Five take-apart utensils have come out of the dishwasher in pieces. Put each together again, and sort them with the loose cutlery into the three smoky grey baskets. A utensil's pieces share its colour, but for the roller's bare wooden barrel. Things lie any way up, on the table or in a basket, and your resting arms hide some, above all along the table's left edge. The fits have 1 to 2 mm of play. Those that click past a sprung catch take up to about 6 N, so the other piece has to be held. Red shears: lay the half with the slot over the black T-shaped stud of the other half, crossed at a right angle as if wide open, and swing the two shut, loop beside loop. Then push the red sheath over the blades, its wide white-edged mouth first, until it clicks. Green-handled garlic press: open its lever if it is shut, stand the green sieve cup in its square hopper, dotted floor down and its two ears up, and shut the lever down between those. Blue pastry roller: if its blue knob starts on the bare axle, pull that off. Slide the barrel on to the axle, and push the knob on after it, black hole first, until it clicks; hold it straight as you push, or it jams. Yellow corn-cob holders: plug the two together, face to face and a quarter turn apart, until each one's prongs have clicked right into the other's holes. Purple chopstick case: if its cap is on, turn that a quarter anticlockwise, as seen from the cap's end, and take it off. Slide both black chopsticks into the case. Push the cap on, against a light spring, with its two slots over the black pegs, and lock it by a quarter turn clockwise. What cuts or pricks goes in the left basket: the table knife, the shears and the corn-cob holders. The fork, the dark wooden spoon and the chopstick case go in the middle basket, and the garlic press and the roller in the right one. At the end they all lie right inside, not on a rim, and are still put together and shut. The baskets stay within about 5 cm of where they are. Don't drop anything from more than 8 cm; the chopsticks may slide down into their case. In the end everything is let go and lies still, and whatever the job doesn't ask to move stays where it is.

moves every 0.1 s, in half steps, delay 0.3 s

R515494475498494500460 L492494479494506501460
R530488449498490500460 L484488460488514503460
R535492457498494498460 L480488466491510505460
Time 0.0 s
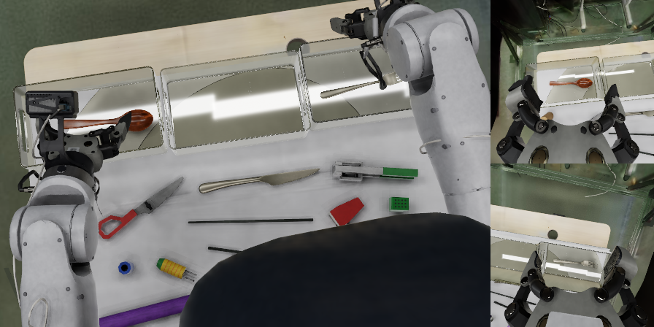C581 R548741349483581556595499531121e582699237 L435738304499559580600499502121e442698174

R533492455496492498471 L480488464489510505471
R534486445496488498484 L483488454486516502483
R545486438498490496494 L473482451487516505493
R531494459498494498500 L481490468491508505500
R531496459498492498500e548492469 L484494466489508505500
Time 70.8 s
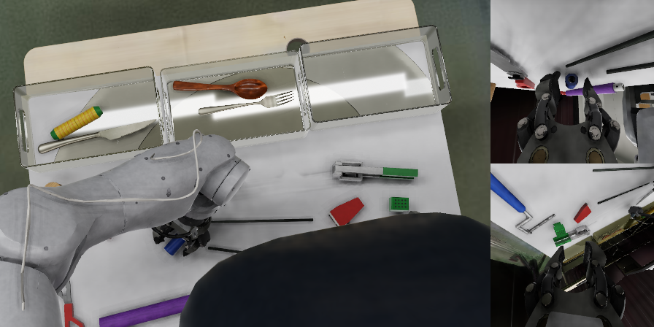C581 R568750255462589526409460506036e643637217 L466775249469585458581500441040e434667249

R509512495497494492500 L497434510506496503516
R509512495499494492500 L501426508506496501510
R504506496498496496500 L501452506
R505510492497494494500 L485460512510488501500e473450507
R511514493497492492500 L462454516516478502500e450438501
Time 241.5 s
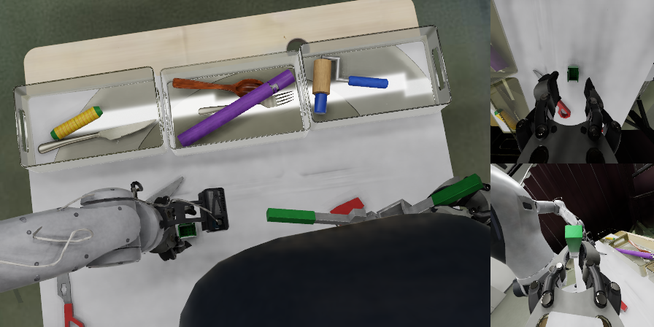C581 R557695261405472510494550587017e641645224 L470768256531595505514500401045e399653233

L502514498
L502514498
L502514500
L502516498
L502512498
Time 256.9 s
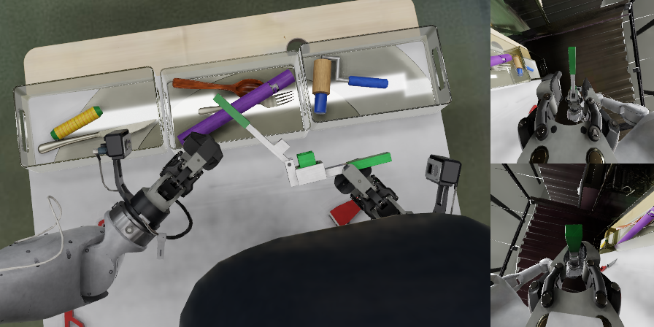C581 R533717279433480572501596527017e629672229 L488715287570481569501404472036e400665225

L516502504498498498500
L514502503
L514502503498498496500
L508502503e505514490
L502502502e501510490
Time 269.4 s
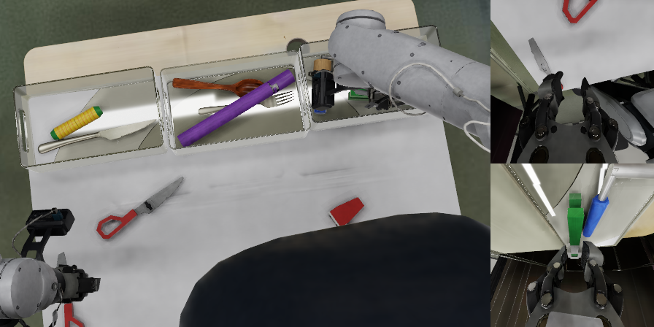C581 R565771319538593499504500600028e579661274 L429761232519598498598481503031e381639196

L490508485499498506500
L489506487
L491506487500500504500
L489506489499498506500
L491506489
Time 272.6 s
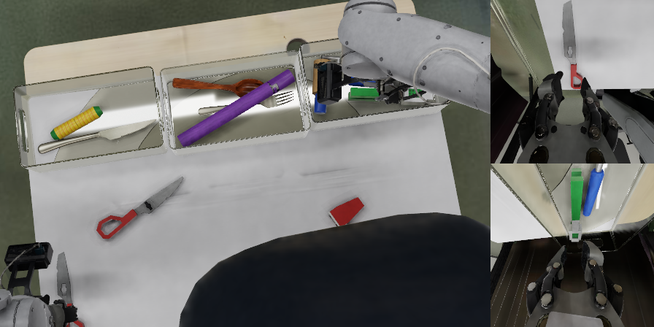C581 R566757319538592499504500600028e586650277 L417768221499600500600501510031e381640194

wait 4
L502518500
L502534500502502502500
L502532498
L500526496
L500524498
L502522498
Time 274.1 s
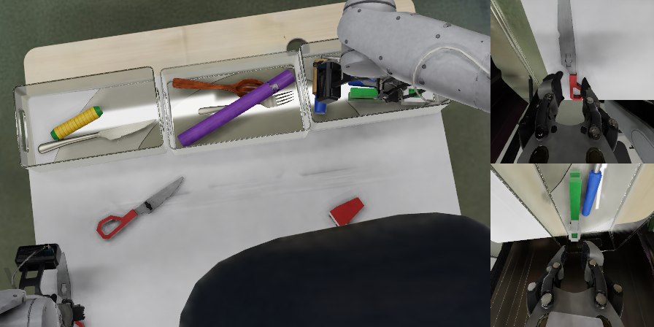C581 R566757319538592499504500600028e586650277 L417778221497600501600503509031e383647199

L502510502
L502504502500500500468
L502500502500500500468
L502500504500500500482
L500500502500500500486
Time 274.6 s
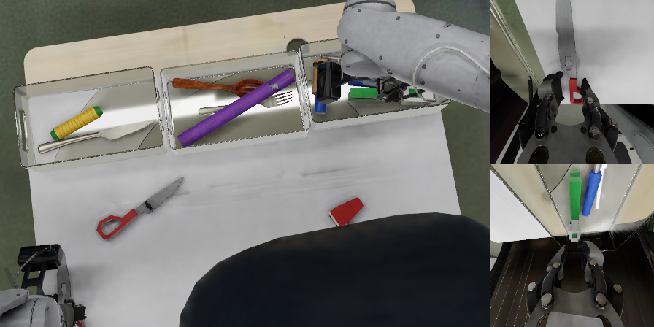C581 R566757319538592499504500600028e586650277 L417780221497600500600503509018e383648200

L500500502500500500486
L500500502502500500486
hold
hold
hold
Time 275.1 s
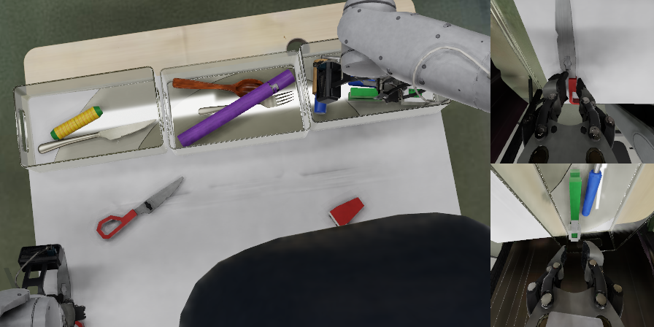C581 R566757319538592499504500600028e586650277 L417780221497600500600503509014e383648200

hold
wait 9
R487496489503500508524 L502470504
R474490479506498517524 L502440504500498498490
R480490480504498515515 L503444508
R478488480506498517500 L520456522505490494490
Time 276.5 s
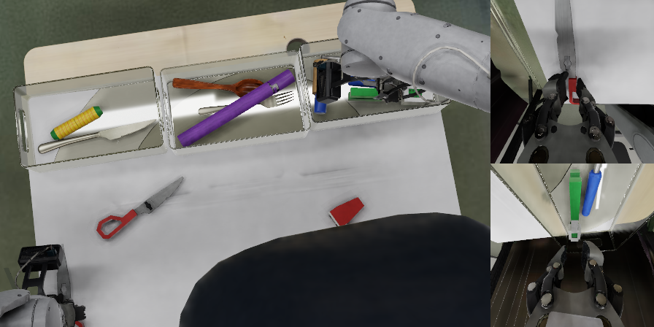C581 R564757318536593500504499600037e587649276 L417778220497600500600503509014e383647199

R469488474510496523500 L543456535505482490490
R469486470508496523500 L548456541505482490490
R471484471508496523500 L549466546507480489490
R465484470509496525500 L553474548507476487490
R469486470508498523500 L552480542507478489490
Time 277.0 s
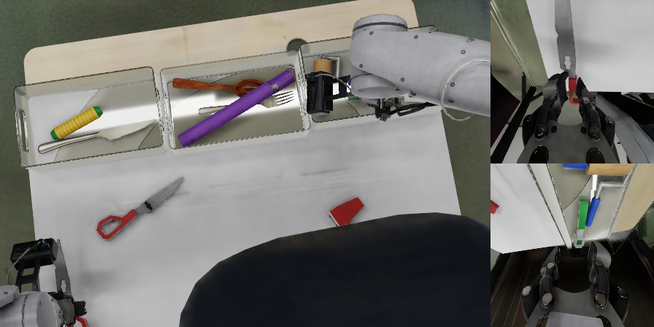C581 R555754312517598508501492600052e598645274 L425765226503600502597496522014e381641195

R469486470506498523500 L556480540505480487490
R467484470508496523500 L558480540504478484490
R469484470508496521500 L552480544505480488490
R469484469508496523500 L554480542505480488490
R467484470509498525500e541510470 L560478543504478484490
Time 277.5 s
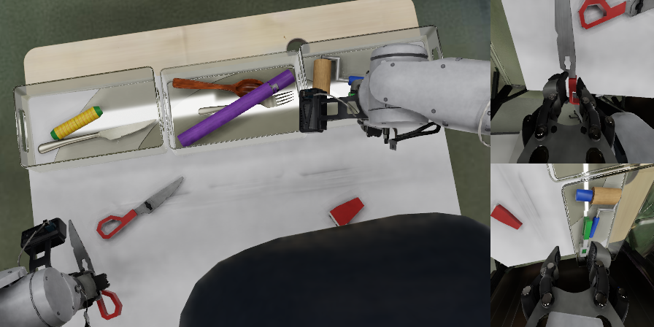C581 R547750305498599515500485599052e608643270 L437761236513599508590485541014e382643197

R471486471508498523500e537512472 L554480540503480486490
R470490465506498523500 L554480542503480486490
R466488464508496523500 L558478540502478484490
R469488467508496523500 L554478540504480484490
R472490465506496523500 L556478542502480484490
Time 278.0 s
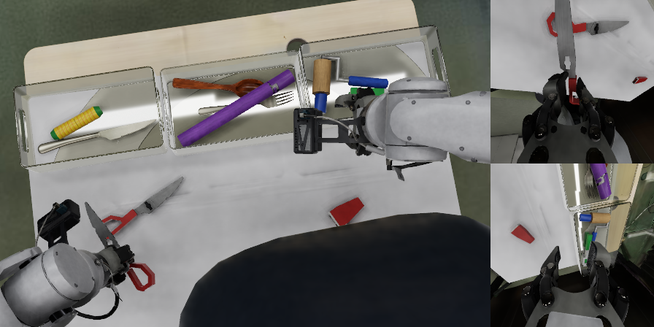C581 R537745298475594524501476597052e617644263 L451756247522596514576474559014e383647202

R470490463506498523500 L558478542500478484490
R472490465506498521500 L554478544502480484490
R470490465506496521500 L552480542502480484490
R468490464508496523500 L556480544500478484490
R472492463506496521500 L552480540500480484490e513516528
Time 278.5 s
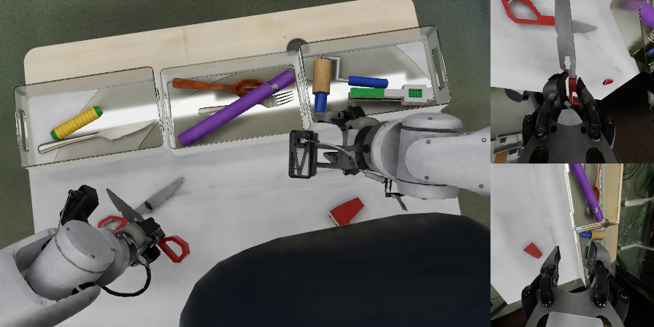C581 R528741291455584530503468595052e622646258 L465751257532593520559464572014e386652207

R472492461506498521500 L552478542500480484490e515514528
R468488464507498525500e513524477 L554478544500480484490
R470492463506496523500e510524479 L554478544500482484490
R470490465506496523500 L550480540500482484490
R466488464508496523500 L548480539500480484490
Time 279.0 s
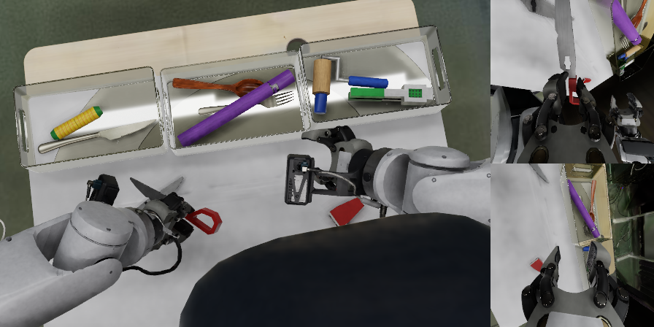C581 R519737284439571534507462592052e624649255 L477746266540588525540459582014e389657212

R472492465506498519500 L544482535498484486490
R485500474501498510500 L524488521499492492490
R484498476501496510500 L516490518501494494490
R480492478504498515500 L516492516501492494490
R480496476503498512500 L520490516501492494490
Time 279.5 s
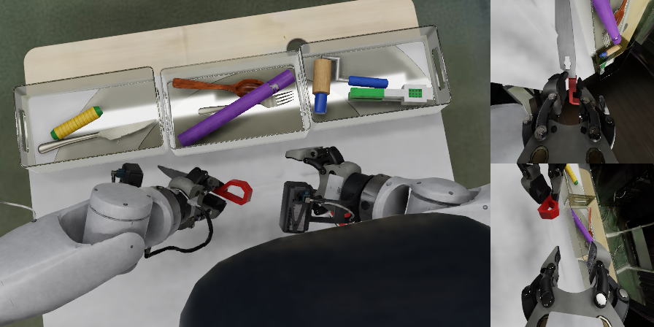C581 R512733278426557536512458590052e625654252 L488742274547583529523457587014e394662216

R484500478503498510500 L515492514501494494490
R490498485503498508500 L511494511
R492502485499498506500 L505496507
R491500489501498506500 L504496504
R491498489501498506500 L500496504
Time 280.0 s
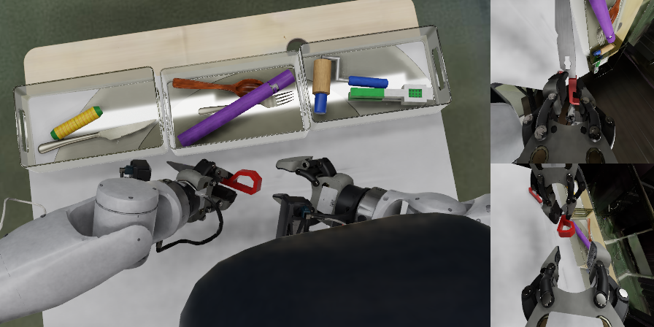C581 R508731274421548537515456588052e624656252 L491741277548582531517456588014e395664218

R491498487501498506500 L500498504
R491498487501500506500 L500498504
R495502489 L500496504
R499504492 L502496504
R500502496 L502496504
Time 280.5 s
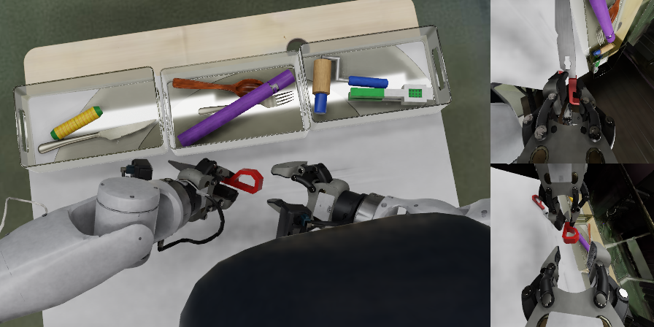C581 R505730272418543537516455588052e623658252 L491741277549582531517456588014e395664218

L502496504
L502496504
L500496504
L500498502
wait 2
R489508505
R481514510502498500500
R479512508
R483508508
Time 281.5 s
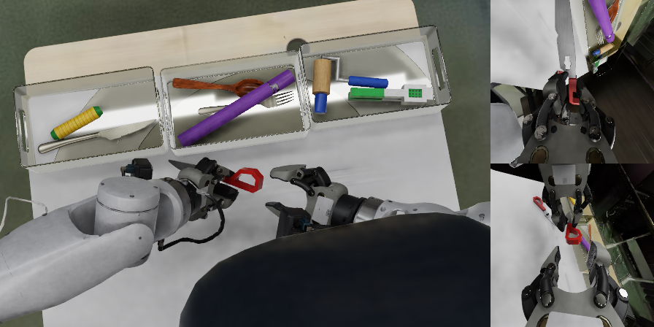C581 R505731272418543537516455588052e622659252 L492741277549581532517456588014e395664218

R483508508
R485506508
R489504505
R491504505
R489506507
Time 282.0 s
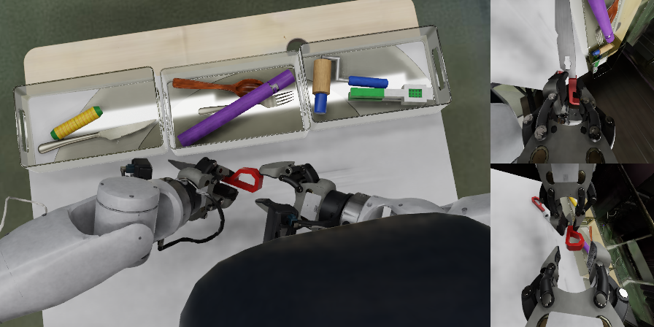C581 R500734273417542537516455588052e618662255 L491741277549581532516456588014e395664218

R487506509
R491504507
R496500504502500500460
R498500502502500500460
R500500502500500500461
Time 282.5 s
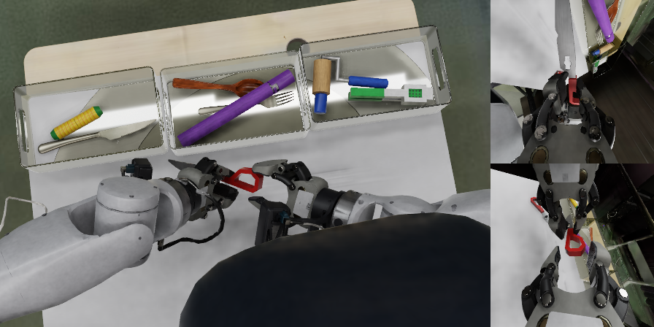C581 R498735274417542537516454588046e616663256 L491741277549581532516456588014e395664218

R500500500500500500464
R500502500500500500464
R500500500500500500464
hold
hold
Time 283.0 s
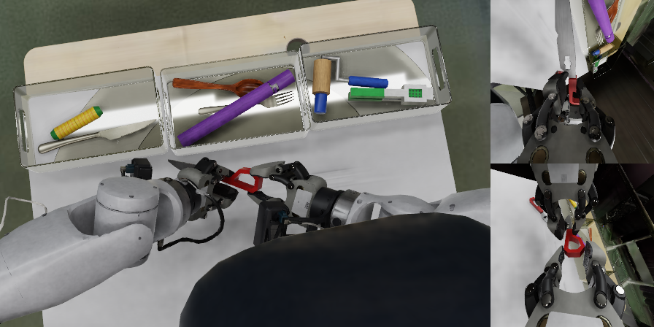C581 R498735275417542537516454587037e616663256 L491741277549581532517456588015e395664218

hold
hold
L500500500500500500514
L500500500500500500512
L500500500500500500510
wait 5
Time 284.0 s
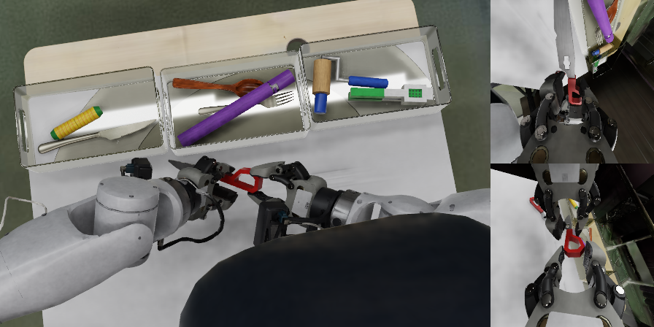C581 R498735275417542537516454587037e616663256 L491741277549581532516455588025e394663217

hold
L487478491
L474456481
L462458484503508506532
L458472483505516511532
L459496490509522513520
L463514492510528517505
L463524492508530519500
L462524494508530519500
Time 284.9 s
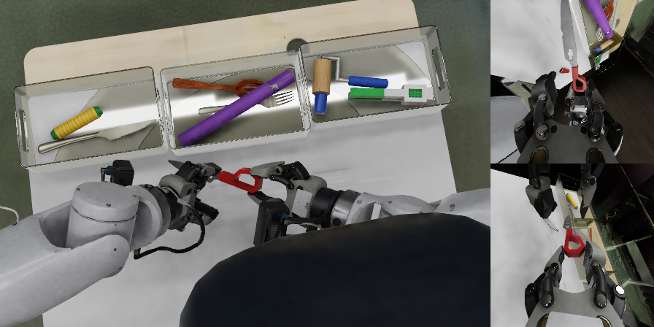C581 R498735275417542537516454587037e616663256 L483734272547583529532454583057e389656213

L462524494510530519500
L463522492510530519500
L461524492508530519500
L462524494508530519500
L462524494508532519500
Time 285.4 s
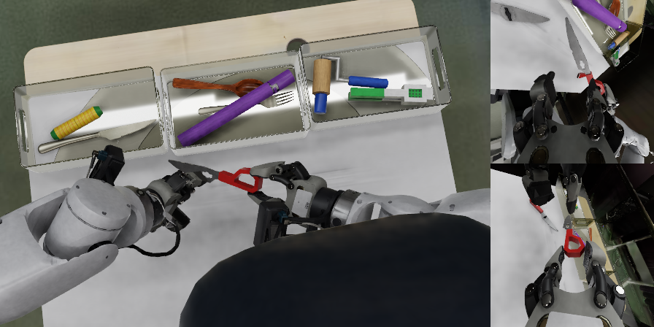C581 R498735275417542537516454587037e616663256 L476739270541588524559454567057e388653214

L463522492506532517500
L460524494506532517500e498474516
L460524494506532517500e500474518
L462522494506532517500
L464522494504532517500
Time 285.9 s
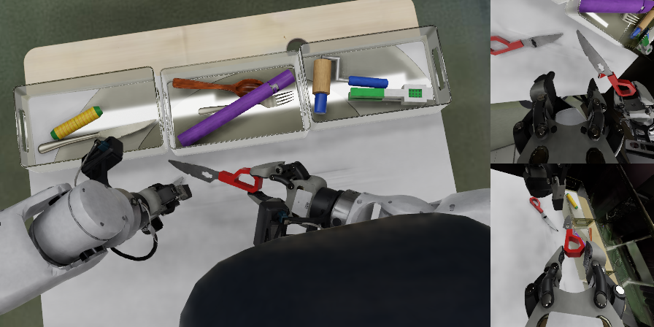C581 R498735275417542537516454587037e616663256 L466746267533593518584462539057e387648216

L465522492504534517500
L464522494504534515500
L464522494502534514500
L464522494502534514500
L464522494503534512500
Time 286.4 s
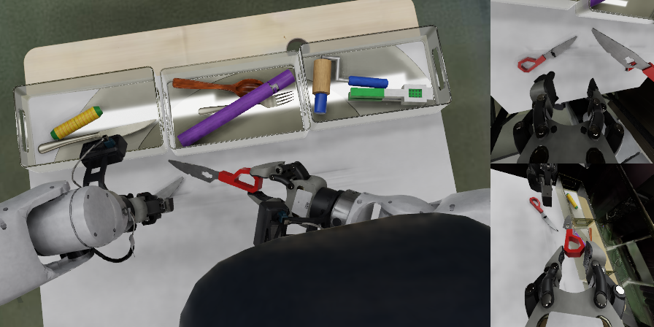C581 R498735275417542537516454587037e616663256 L457751264525596513596474509057e388644220

L463522492502534514500
L463522492502534514500
L467522492501536512500
L462524494501534512500
L462522494501534512500
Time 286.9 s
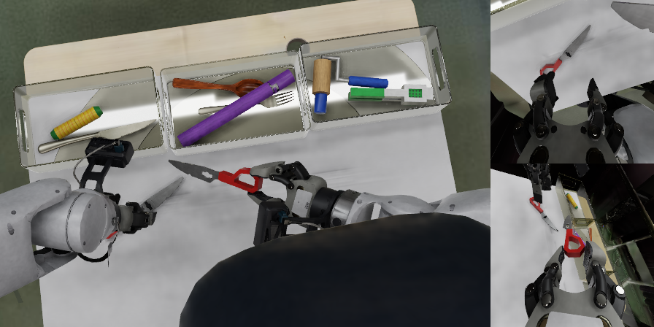C581 R498735275417542537516454587037e616663256 L450756262518598508597484480057e389641223

L465522492499536512500
L464522494499536512500
L464522494499534512500
L468520495497530510500
L478512496497520506500
